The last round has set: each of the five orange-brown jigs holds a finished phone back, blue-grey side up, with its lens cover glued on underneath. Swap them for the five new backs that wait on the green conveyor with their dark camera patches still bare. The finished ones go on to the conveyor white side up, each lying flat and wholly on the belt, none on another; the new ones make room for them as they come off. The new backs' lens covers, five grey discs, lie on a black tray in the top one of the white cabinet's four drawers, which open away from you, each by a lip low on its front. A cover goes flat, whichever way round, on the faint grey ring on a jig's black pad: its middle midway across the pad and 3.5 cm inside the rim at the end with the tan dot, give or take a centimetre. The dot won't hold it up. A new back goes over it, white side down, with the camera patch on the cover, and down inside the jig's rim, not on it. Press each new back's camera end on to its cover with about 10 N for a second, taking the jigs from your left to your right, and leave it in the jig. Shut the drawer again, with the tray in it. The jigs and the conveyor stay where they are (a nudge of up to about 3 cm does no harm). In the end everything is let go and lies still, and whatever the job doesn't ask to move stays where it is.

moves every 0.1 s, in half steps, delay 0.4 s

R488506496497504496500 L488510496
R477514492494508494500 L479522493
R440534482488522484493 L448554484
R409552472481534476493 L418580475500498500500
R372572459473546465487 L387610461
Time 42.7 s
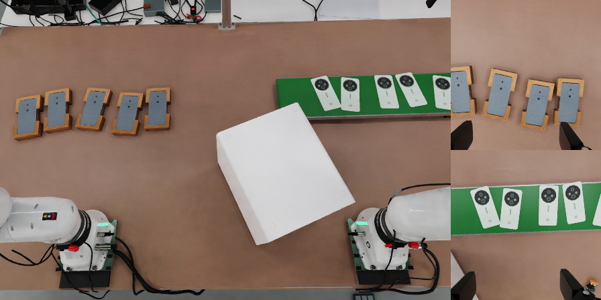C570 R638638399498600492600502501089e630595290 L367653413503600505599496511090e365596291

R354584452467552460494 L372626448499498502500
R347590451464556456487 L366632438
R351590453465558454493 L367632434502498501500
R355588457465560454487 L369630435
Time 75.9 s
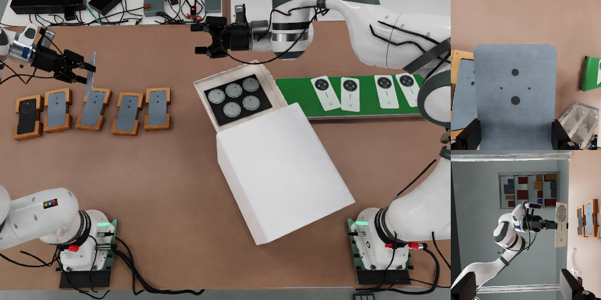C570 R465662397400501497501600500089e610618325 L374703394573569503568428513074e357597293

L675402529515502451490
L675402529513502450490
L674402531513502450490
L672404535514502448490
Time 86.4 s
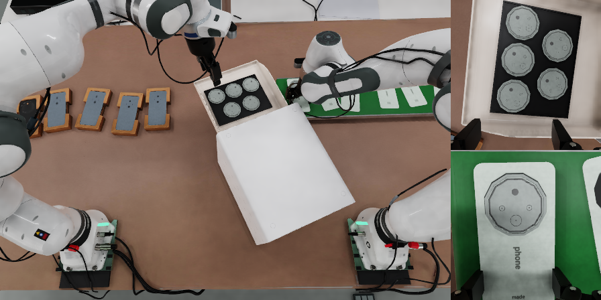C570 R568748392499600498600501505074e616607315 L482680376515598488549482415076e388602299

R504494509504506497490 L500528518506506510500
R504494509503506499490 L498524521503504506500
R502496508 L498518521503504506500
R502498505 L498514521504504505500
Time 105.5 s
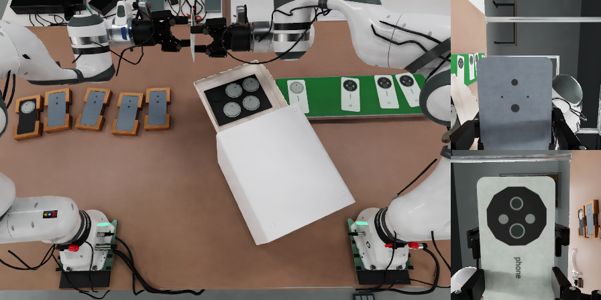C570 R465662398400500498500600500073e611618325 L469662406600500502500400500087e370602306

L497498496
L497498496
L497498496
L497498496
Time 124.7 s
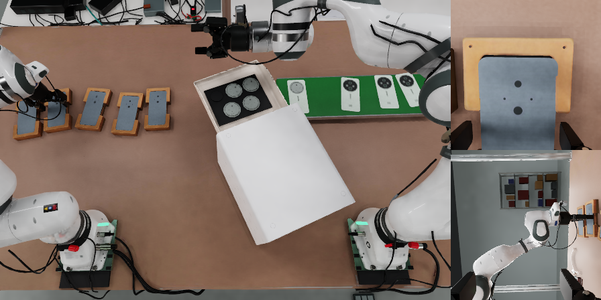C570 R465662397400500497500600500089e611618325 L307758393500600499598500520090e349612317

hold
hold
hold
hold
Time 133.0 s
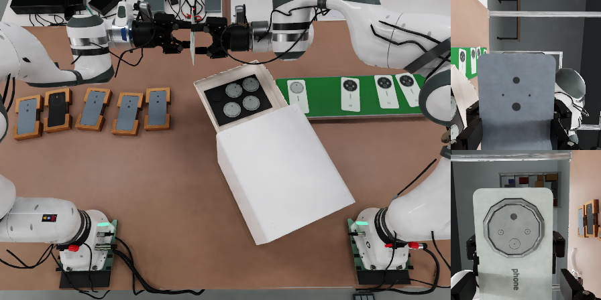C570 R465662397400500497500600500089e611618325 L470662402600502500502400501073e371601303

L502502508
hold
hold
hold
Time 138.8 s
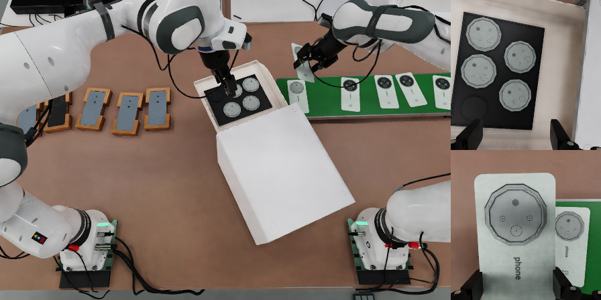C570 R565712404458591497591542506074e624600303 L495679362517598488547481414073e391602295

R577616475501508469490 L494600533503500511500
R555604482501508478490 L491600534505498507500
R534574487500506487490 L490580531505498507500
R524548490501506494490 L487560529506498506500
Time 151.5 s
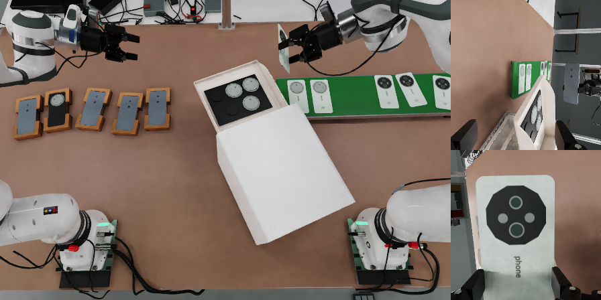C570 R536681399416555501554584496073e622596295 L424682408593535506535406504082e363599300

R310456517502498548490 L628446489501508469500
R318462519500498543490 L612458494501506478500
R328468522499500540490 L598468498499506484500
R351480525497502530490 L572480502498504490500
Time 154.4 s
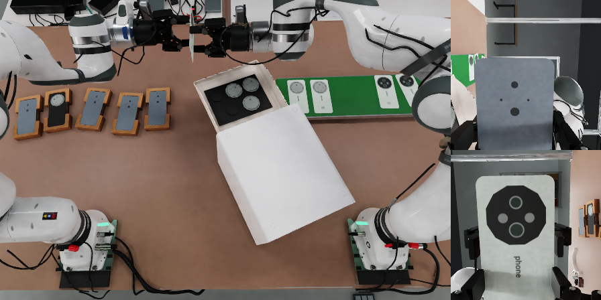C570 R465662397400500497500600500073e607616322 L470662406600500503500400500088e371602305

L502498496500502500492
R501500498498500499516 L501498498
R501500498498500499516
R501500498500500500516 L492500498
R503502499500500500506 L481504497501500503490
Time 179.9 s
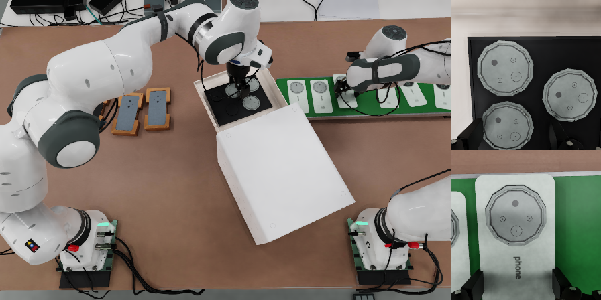C570 R617749400499600501600501503074e628604312 L502705380497600496538497407072e409620310

R503510495 L500506500
R502510496 L500506500
R502508496
R501506498
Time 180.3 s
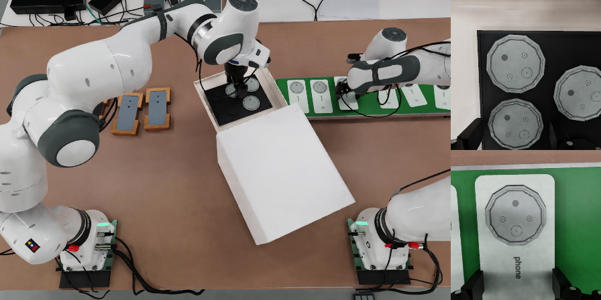C570 R618750398499600500600501502074e628604312 L500706381496600497539499408072e409620310

R501504498
R503504499
hold
hold
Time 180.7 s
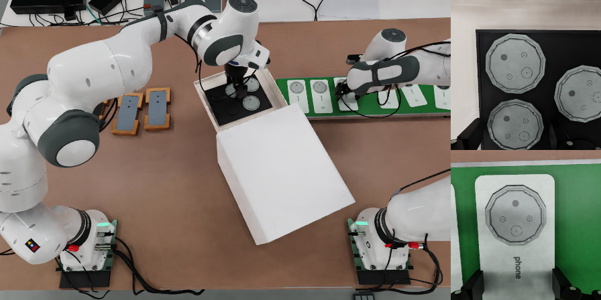C570 R619751397500600500600500502074e628604312 L500707381496600497539499408072e409620310

hold
hold
hold
hold
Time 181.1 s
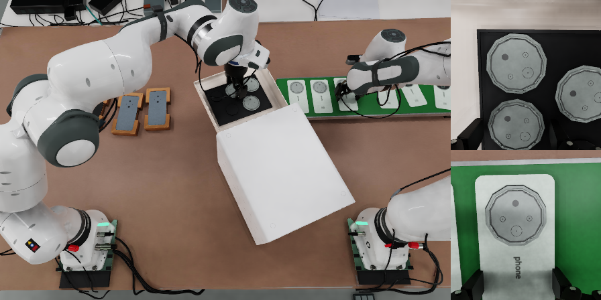C570 R619751397500600499600500502074e628605312 L500707382496600497539499408072e409620310

R499500502500500500514 L500500500500500500473
R499500502500500500511 L500500500500500500473
R499498502500500500511 L500498500500500500475
L500498500500500500491
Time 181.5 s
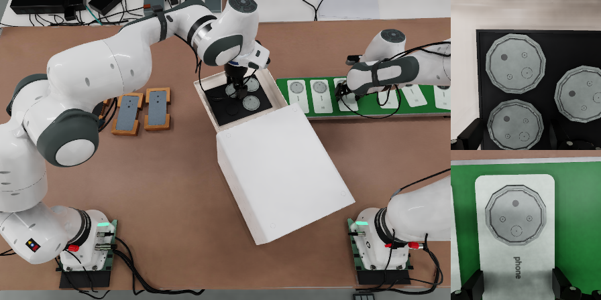C570 R619751397500600499600500502074e628605313 L500707381496600497539499408072e409620310

R500492500 L500498500500500500491
R502486501 L500498500500500500491
R515476501 L500490500
R529466504 L500482500
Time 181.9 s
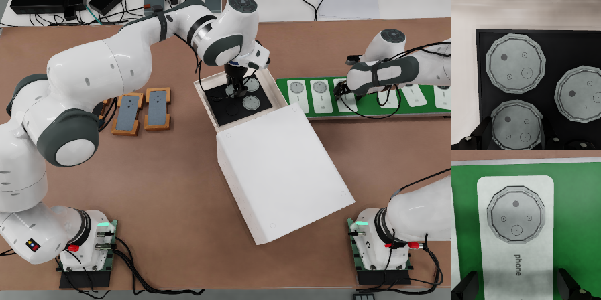C570 R619751397500600499600500502085e628605313 L500707381496600497539499408054e409620310

R559460504 L500456500
R585456502500500500500 L500430500
R613462501 L491406500500498500490
R632468500 L483390498
R638474501497498501500 L454398496500492500490
R637480502 L429410494497488501490
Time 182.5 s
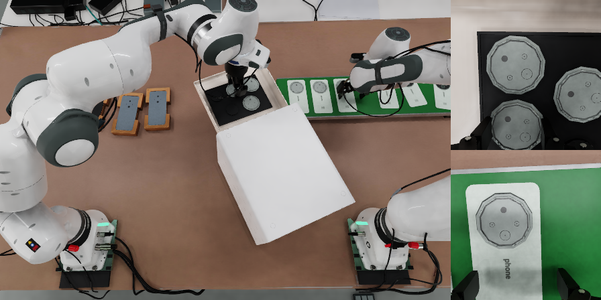C570 R623750399500600501600500500084e630604312 L500705382496600498539499408054e409620310

R618488504495498504505 L383434490497480501490
R601500506495498504505 L347454485496474500490
R569516507496498507505 L319478479494468499490
R545530508496498507500 L305494476496466495490
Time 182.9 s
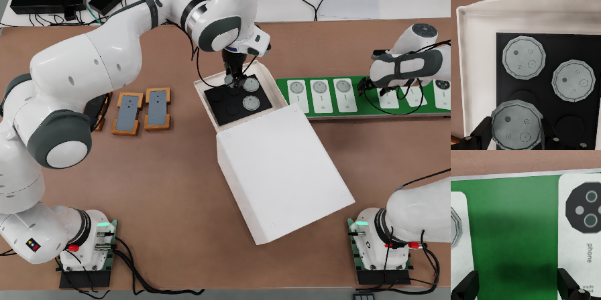C570 R641747400502600501600498499084e634604311 L499693382497600499540500409054e407617309

R519532508496496507500 L301516478497464496490
R502528510499496506500 L304532482498462495490
R494518511501496507500 L312554487498462495490
R493508510501496507500 L322570494499462493490
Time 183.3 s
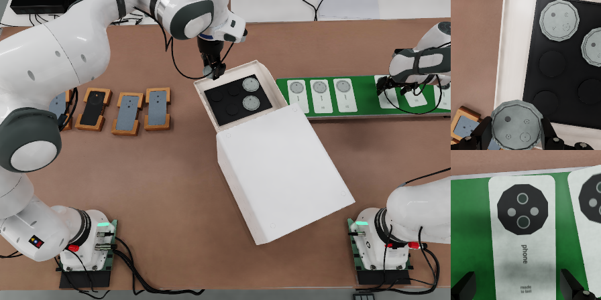C570 R662746400503600501600497497089e639605312 L478684385495600499552502415054e395607303

R493502510501496507500 L332582501498462492490
R493498510502496505500 L338586507498462490490
R493500510502496505500 L342588511498462490490
R494500508502496505500 L343586514500462491490
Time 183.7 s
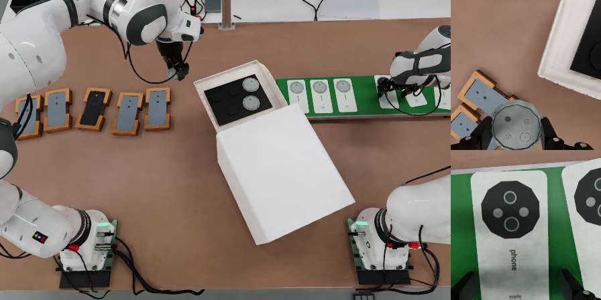C570 R664751400503600500600497497089e641607314 L448690387494600499567503425054e383598293

R494502506500496504500 L345584515500462491490
R494504506 L347580516500462491490
R494508506 L349580520502462492490
R494510506 L351582525502462492490
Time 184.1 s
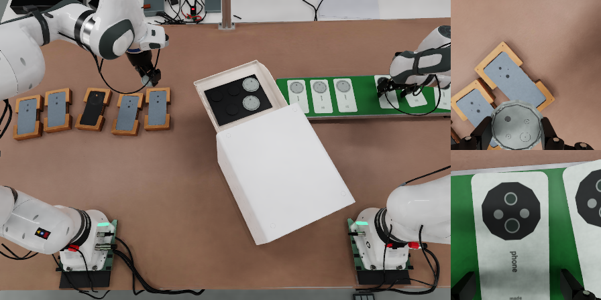C570 R664751400502600500600498497089e641607315 L422705391495600498579503439054e376596290

R494510506 L351588530502462492490
R494508506 L350594536499462493490
R494506506 L348596539499464493490
R494504506 L349598542501464494490
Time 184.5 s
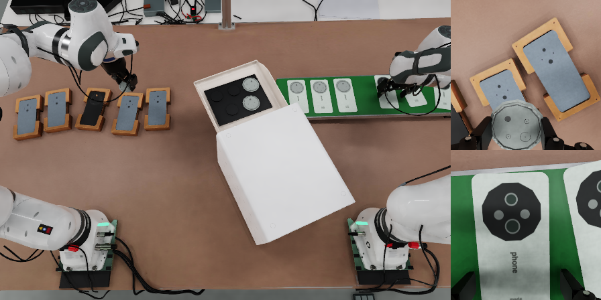C570 R664751401502600500600498498089e641607315 L396718394496600499589503454054e372597292

R494502506 L360596541501468494490
R495500504 L374592542501472494490
R496500503 L404584540500478496490
L429578539502484496490
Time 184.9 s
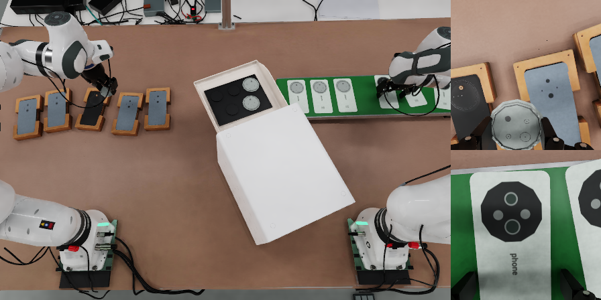C570 R664752401502600500600498498089e641608316 L372732397497600499596502473054e369599299

L459560535502490496490
L481542528502496496490
L490520524
L493504521
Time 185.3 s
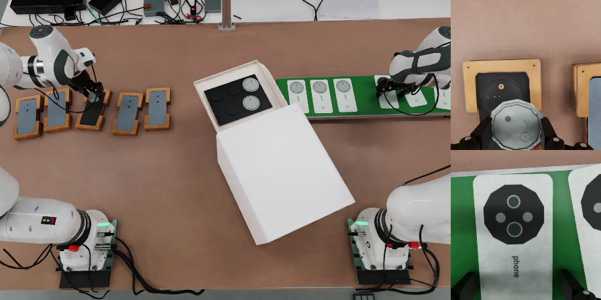C570 R663752401500600500600500499089e641608316 L353747400498600499599501487054e365605310

L495496518
L495494518
L496496516
L493498512
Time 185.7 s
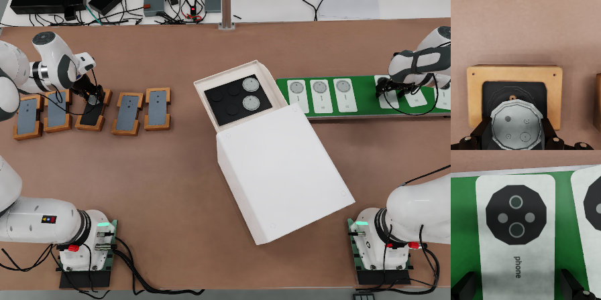C570 R663753401500600500600500499089e641608316 L349754402498600499599502490054e364609316

L494504506
L496508503
L500510500
L503510499
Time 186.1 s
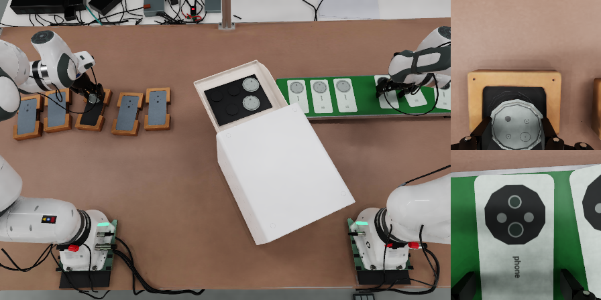C570 R663753401500600500600500499089e641608316 L350753403500600500599500490054e364609316

L503508499
L503508499
L502506501
L502504501
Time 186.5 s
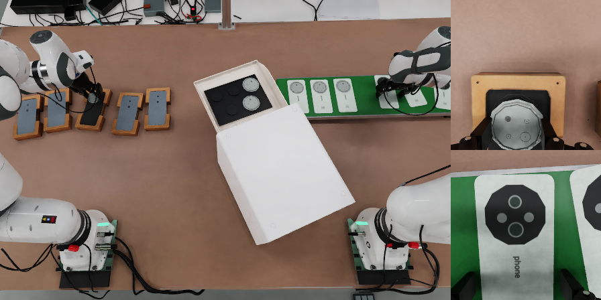C570 R663753401500600500600500499089e641608316 L349754404500600500599500490054e364610317

hold
hold
hold
R500502500500500500495 L502500501500500500514
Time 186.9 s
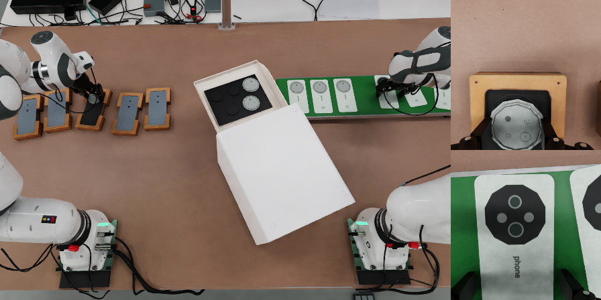C570 R663753401500600500600500499089e641608316 L349755404500600499599500490054e364610317

R500502500500500500495 L502500501500500500513
R500504500500500500491 L502500501500500500513
R500506500
R499506502500500500494 L500496500
R499506502 L500494500
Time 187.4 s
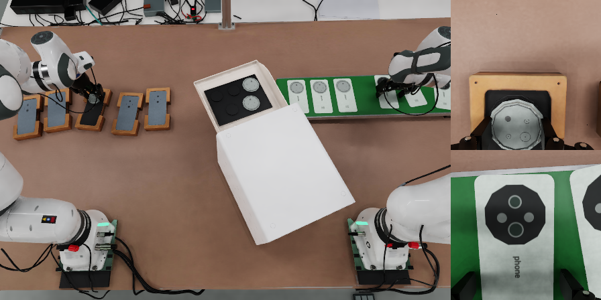C570 R663753401500600500600500499086e641608316 L349755404500600499599500490059e364610318

R501506503500500500495 L503484499
R502508501 L504474497
R502508501500500500487 L515456497499498493500
R503510499500500500490 L526440493498498490500
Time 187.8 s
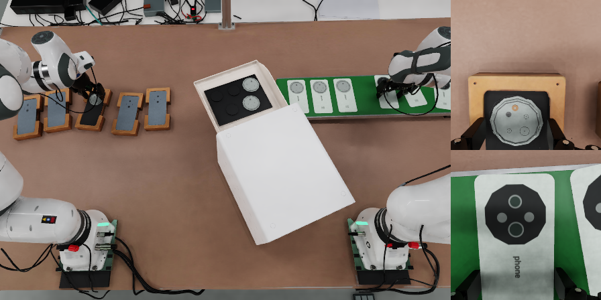C570 R663753401500600500600500499080e641608316 L349755404500600499599500490067e364610318

R503506499500500500490 L546422490497498480500
R502498496500500500492 L565410489498498474500
R495478497499500502492 L586402487497500467500
R488458498500500504492 L596398485497500462500
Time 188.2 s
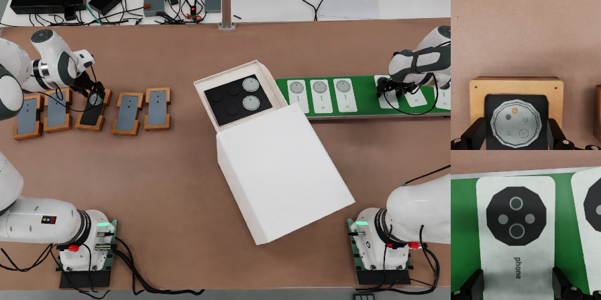C570 R663752402500600500600500499074e641608316 L350753405501600500600499490067e365610317

R458432498499500511490 L603396485497498458505
R431408497501500516490 L605396486497498455505
R388390497500498525490 L607398486498498453507
R362382495501498532490 L609398487498498453500
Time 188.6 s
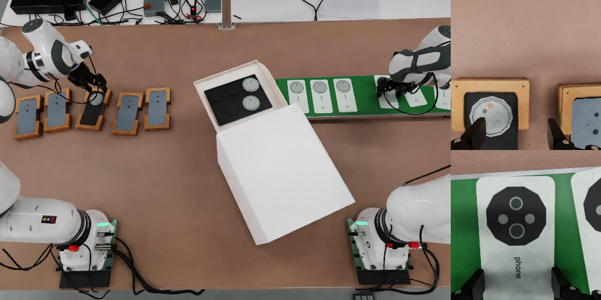C570 R663752402500600500600500499073e641608316 L360743406514599500599486491067e365606312

R344380492503498538490 L608400489498498453500
R337384491502498539490 L609400487498498453500
R337388491502498539490 L606400488497498455500
R339392492502498539490 L606400488497498455500
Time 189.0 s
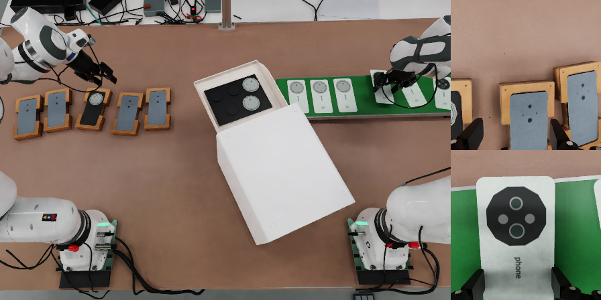C570 R651742403489599499599511498073e638605312 L377729406537593499593463493073e364603306

R340394494502498539490 L606398488497498455505
R340394494502498539490 L606398488497500455505
R340394494500498538490 L605400486497500455506
R340396494500498538490 L604400487497500455500
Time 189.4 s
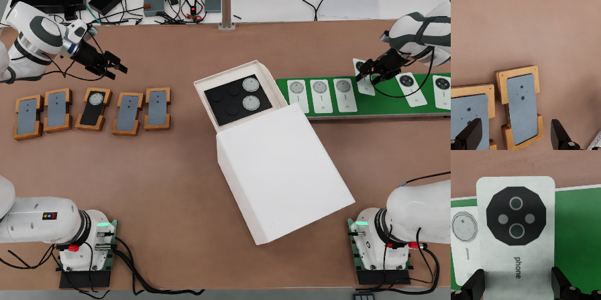C570 R624726404467595499595533499073e634600304 L395716407559581500581441495074e364601303

R342396495500498538490 L602400486497498455500
R342400495502500539490 L602400486497498455500
R342404495502500539490 L603400485497498455500
R340408494500500538490 L603400485497500455500
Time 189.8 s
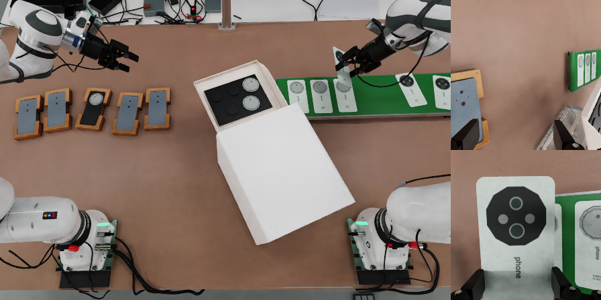C570 R597711404446584499584554499073e631598299 L412702407577564500564423496080e365600302

R339412492500500538490 L603402485497500455506
R337416491500500538490 L602402486497500455506
R336424490500500538490 L601408488497500458507
R333430491500498538490 L601414488496500460500
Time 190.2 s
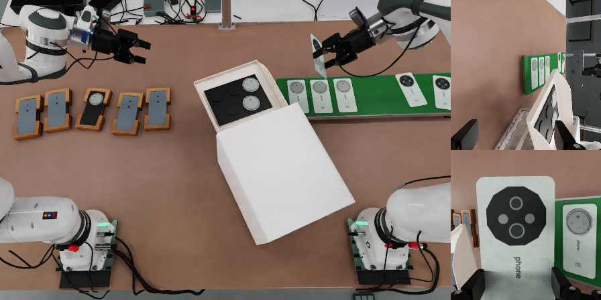C570 R570696404428570499570572499073e627597298 L430688408590543501543410498081e366600302

R331440494500500538490 L599428489496500464500
R328448499500500538490 L594440489496502469500
R324458504500502538490 L587456490497502476500
R321462505499502540490 L579464492497504480500
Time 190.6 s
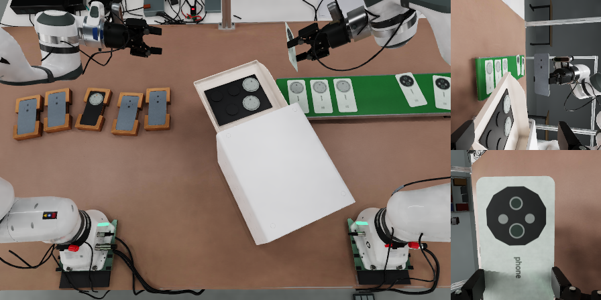C570 R543682402414552498552586500073e624597298 L446673408598520503520402499088e367600302

R320464506499502540490 L564476495498504487500
R319462508499502540490 L550486499499504493500
R329466511499502536490 L531492501
R336468515498502533490 L520496501
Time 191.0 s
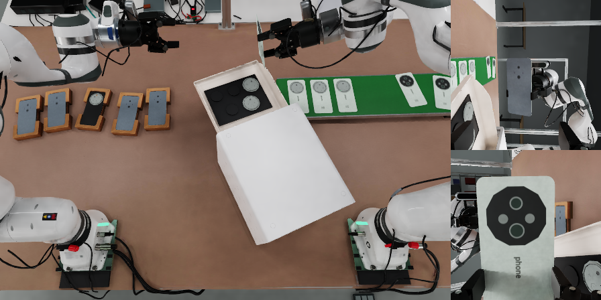C570 R515671398405531497531595500073e620599301 L460664407600504504504400500088e369601303

R357478517499502524490 L512498499
R373486521500502518490 L510498498
R411494523499504511490 L509498496
R439498524499504506490 L509498496
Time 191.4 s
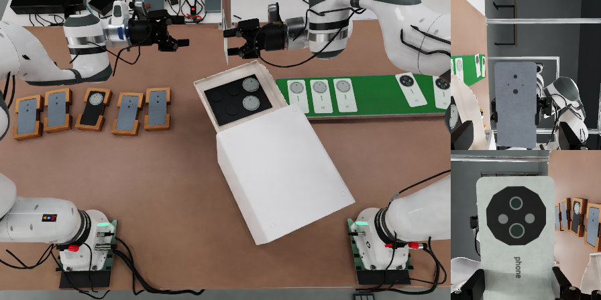C570 R488664395401510496510599500073e615605310 L467662407600500503500400500088e371602305

R469500524 L509498496
R486500522 L509498496
R494500520 L508498498
R495502513499506497490 L504498500
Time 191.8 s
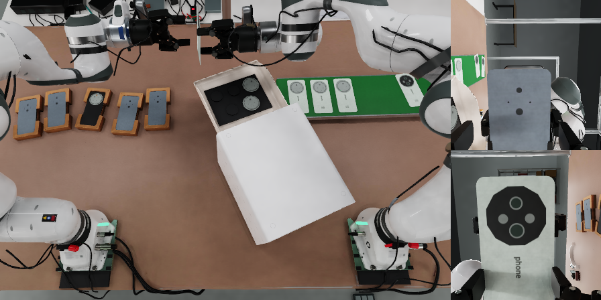C570 R469662395400500495500600500073e609612318 L467662407600499503499400500088e371602305

R496504512499506497490 L500498500
R495504509 L499498502
R496504507 L499500502
R494504508 L502500501
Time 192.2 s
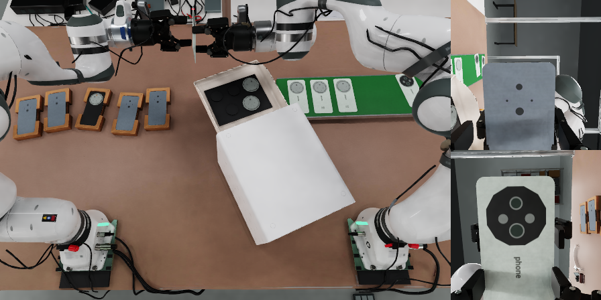C570 R467661396400499496499600500073e607614320 L469662406600500503500400499088e371602305

R492502507 L504500500
R491500504 L506500501
R491500504 L506500501
R492502502 L504500500
